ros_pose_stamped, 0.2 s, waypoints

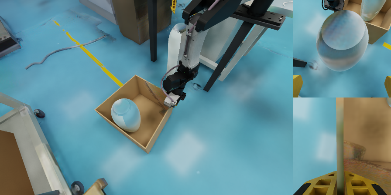R -389 -184 220, -34 -5 -94, -15 99 0, 5. L -66 8 532, -61 -27 -74, -43 90 2, 94. Camera -707 -315 870, 34 37 -87, 65 -76 -7
right_pose: {position: {x: -0.3889, y: -0.1840, z: 0.2203}, orientation: {x: 0.072, y: -0.982, z: 0.012, w: 0.173}}
right_gripper: {position: 0.0052}
left_pose: {position: {x: -0.0658, y: 0.0083, z: 0.5318}, orientation: {x: 0.211, y: -0.909, z: 0.069, w: 0.352}}
left_gripper: {position: 0.0940}

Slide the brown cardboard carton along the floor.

right_pose: {position: {x: -0.3319, y: -0.1828, z: 0.2189}, orientation: {x: 0.115, y: -0.986, z: 0.018, w: 0.118}}
right_gripper: {position: 0.0000}
left_pose: {position: {x: -0.0659, y: 0.0083, z: 0.5319}, orientation: {x: 0.211, y: -0.909, z: 0.069, w: 0.353}}
